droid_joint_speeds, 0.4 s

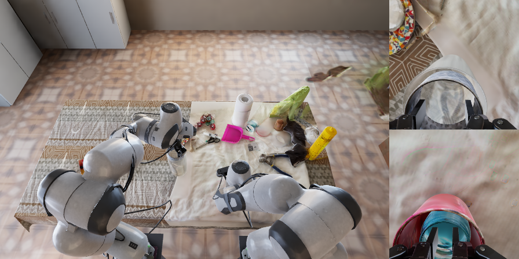R joints 12 -16 21 -176 15 160 0, 255 -166 65, 1 -1 -100, 30 -95 2, 21. L joints -20 -9 -3 -140 0 130 19, 424 119 214, -1 1 -100, -69 -73 -1, 52. Camera -153 -9 1253, 57 3 -82, 3 -100 -2

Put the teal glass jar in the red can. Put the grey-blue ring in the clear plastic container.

[-0.14, 0.01, 0.17, 0.03, 0.12, -0.04, -0.09, 0.40, 0.00, 0.00, 0.00, 0.01, 0.00, -0.02, 0.02, 0.00]
